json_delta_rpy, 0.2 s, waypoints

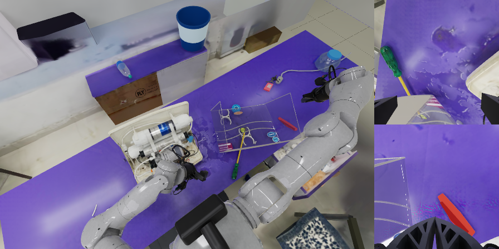R 199 -779 232, 34 -2 -94, -42 -90 -13, 0. L 232 -135 147, -3 -60 -80, 85 40 -34, 87. Camera 82 29 1018, 39 -25 -89, -55 -84 0

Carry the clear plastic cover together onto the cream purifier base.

{"right": {"position": {"x": 7.2, "y": -11.9, "z": -41.1}, "rotation": {"roll": 3.6, "pitch": -3.3, "yaw": -6.6}}, "left": {"position": {"x": -9.7, "y": -56.5, "z": 11.8}, "rotation": {"roll": -1.3, "pitch": -8.7, "yaw": -13.2}}}
